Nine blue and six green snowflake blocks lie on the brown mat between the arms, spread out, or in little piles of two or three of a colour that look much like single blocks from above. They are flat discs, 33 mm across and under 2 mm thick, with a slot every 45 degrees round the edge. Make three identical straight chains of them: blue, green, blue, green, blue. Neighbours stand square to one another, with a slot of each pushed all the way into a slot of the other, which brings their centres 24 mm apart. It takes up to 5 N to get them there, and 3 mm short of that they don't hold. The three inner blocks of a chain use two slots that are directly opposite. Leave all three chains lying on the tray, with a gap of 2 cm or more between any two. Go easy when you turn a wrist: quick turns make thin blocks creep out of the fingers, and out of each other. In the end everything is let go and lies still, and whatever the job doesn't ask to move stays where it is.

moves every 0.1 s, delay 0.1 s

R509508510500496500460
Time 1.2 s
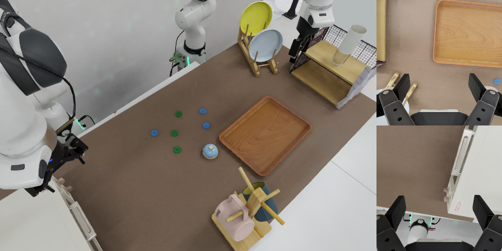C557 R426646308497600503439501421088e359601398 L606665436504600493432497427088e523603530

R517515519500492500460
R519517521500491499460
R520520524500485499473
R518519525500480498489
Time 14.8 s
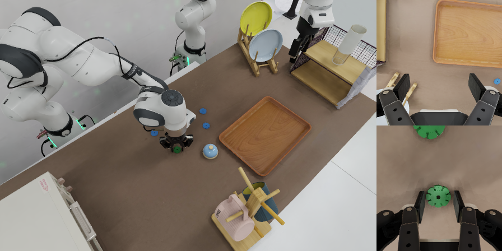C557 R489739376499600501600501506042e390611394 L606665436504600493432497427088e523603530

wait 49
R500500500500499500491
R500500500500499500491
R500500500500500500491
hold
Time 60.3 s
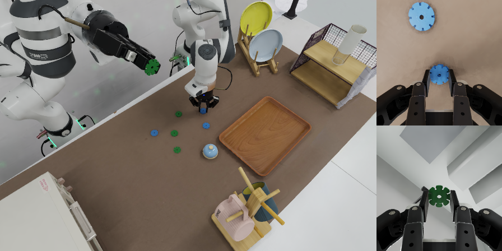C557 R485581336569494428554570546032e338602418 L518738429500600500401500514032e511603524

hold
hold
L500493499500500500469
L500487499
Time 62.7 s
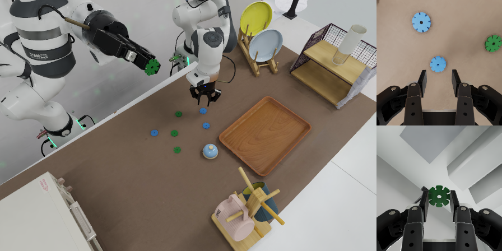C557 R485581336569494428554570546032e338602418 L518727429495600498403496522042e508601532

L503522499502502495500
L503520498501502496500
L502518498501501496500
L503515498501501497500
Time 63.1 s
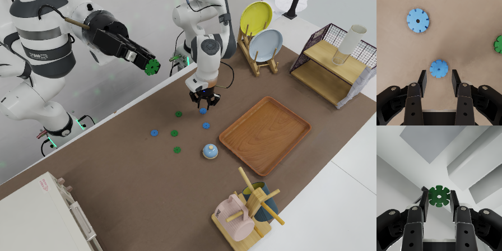C557 R485581336569494428554570546032e338602418 L518733429497600500403498525042e510602527

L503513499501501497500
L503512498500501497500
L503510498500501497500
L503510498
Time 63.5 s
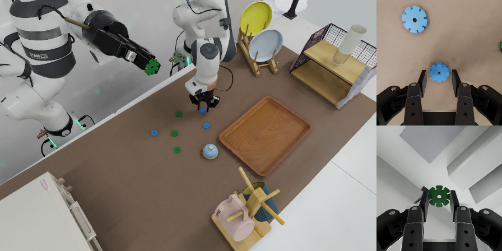C557 R485581336569494428554570546032e338602418 L518736429498600501403498526042e511603525

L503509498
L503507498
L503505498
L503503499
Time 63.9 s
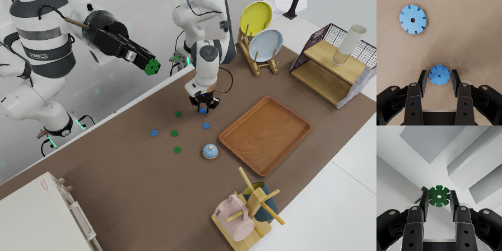C557 R485581336569494428554570546032e338602418 L518738429499600501404498526042e512603523

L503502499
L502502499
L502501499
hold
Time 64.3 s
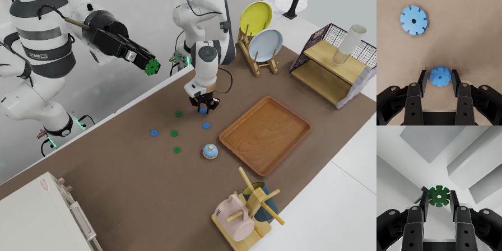C557 R485581336569494428554570546032e338602418 L518739429500600501404500526042e512604523

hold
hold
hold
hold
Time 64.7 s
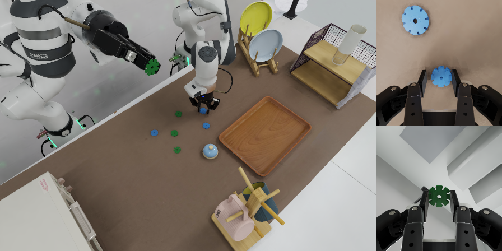C557 R485581336569494428554570546032e338602418 L519739429501600501403500526042e512604522

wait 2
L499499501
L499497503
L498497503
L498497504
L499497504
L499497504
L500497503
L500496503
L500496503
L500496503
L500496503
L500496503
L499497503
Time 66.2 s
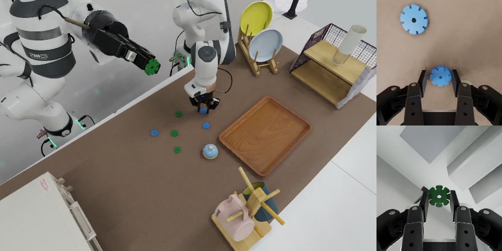C557 R485581336569494428554570546032e338602418 L518739429501600501404501526042e512604523

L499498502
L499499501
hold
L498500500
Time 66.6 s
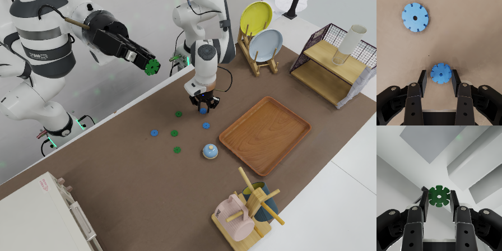C557 R485581336569494428554570546032e338602418 L519738430501600500404501526042e512603524

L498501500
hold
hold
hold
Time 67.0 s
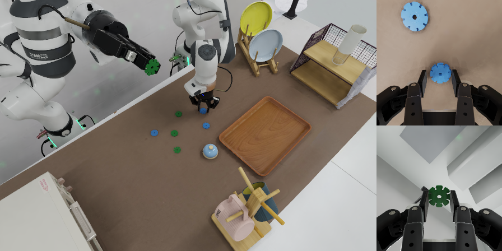C557 R485581336569494428554570546032e338602418 L519738430501600501403501526042e512603524

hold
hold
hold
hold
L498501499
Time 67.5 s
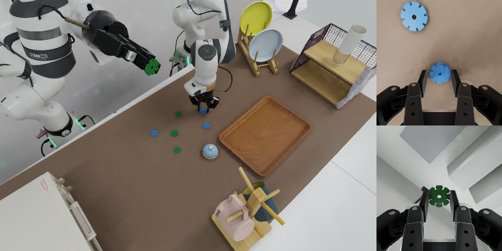C557 R485581336569494428554570546032e338602418 L518738430501600501403501526042e512603524

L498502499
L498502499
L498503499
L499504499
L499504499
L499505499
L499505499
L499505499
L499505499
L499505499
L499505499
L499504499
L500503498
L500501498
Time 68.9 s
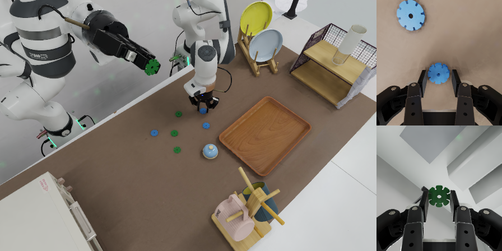C557 R485581336569494428554570546032e338602418 L518739430500600502404500526042e512603523

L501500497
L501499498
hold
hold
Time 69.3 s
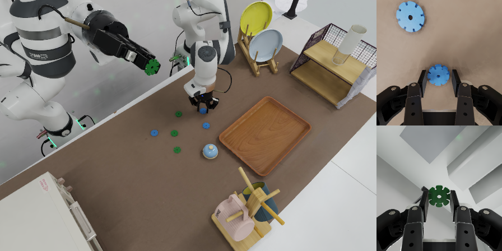C557 R485581336569494428554570546032e338602418 L518739430500600501404500526042e512603523

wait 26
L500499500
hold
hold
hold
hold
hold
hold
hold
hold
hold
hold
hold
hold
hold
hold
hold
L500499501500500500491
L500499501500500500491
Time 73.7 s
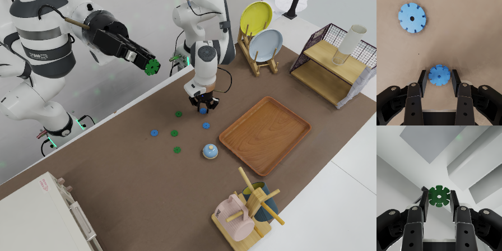C557 R485581336569494428554570546032e338602418 L518739430501600501403500526042e512603523

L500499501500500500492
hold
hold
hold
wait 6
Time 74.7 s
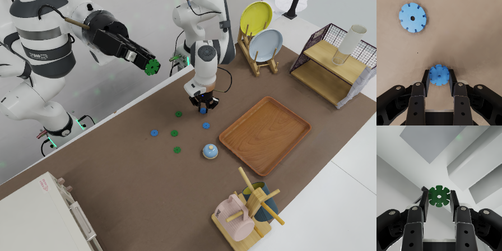C557 R485581336569494428554570546032e338602418 L518739430501600501403500526033e512603523

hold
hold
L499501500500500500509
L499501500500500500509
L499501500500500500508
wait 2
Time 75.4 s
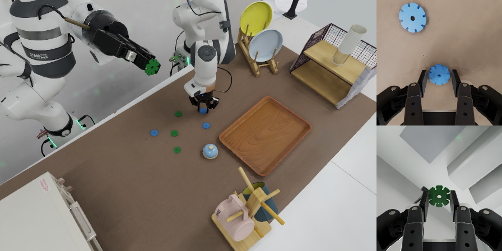C557 R485581336569494428554570546032e338602418 L518739430501600501403501526042e512603523

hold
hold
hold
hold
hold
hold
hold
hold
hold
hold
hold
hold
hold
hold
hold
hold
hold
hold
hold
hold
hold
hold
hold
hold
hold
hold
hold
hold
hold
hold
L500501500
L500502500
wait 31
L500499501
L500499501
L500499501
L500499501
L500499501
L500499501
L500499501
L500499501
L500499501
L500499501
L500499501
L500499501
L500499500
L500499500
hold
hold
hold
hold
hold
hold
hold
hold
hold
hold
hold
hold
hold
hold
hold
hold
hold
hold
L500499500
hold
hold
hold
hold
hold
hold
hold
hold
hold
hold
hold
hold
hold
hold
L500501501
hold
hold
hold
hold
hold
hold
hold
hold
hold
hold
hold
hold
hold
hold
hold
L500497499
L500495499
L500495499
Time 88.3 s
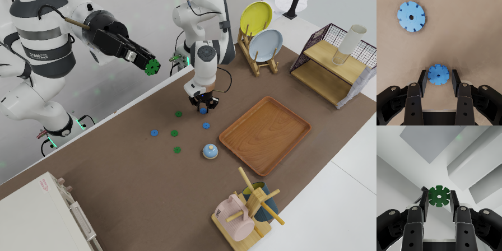C557 R485581336569494428554570546032e338602418 L518739430501600501403500526042e512603523

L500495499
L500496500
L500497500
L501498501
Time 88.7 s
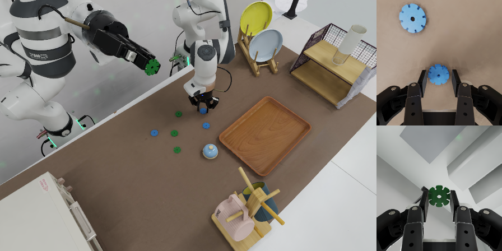C557 R485581336569494428554570546032e338602418 L518738430501600501403501526042e512603524

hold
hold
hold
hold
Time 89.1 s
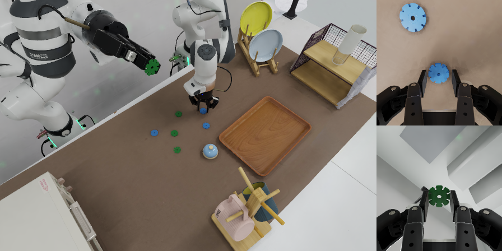C557 R485581336569494428554570546032e338602418 L518738430501600501403501526042e511603524

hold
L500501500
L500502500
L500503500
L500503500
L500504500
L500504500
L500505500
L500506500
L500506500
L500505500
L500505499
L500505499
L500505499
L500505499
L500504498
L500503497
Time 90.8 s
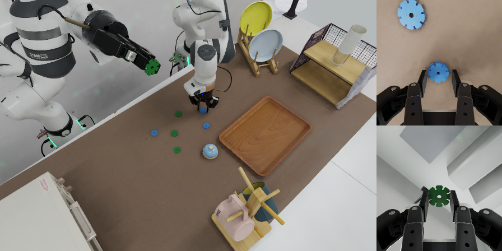C557 R485581336569494428554570546032e338602418 L518738431501600501403500526042e511603524

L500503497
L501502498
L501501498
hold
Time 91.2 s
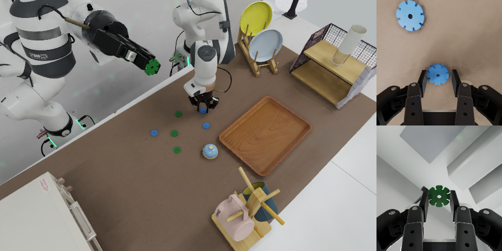C557 R485581336569494428554570546032e338602418 L518739430500600501403500526042e512603523

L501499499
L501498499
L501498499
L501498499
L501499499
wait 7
